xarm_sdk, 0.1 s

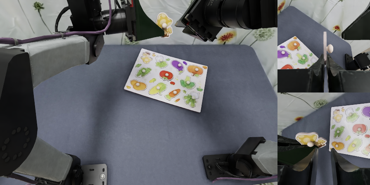R 309 -71 291, 80 11 -60, -29 -79 -53, 22. L 332 -17 254, 14 -99 0, -82 -12 56, 3. Camera -25 77 565, 48 -7 -88, -8 -100 4
right.set_servo_cartesian([309.4, -70.6, 290.7, -138.1, -36.9, -48.7])
right.set_gripper_position(217)
left.set_servo_cartesian([331.7, -17.1, 254.1, 89.8, -56.0, 8.4])
left.set_gripper_position(30)

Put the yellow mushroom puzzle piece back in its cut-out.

right.set_servo_cartesian([312.3, -57.4, 292.9, -138.8, -37.8, -52.7])
right.set_gripper_position(210)
left.set_servo_cartesian([331.6, -16.9, 253.8, 89.9, -55.9, 8.3])
left.set_gripper_position(0)
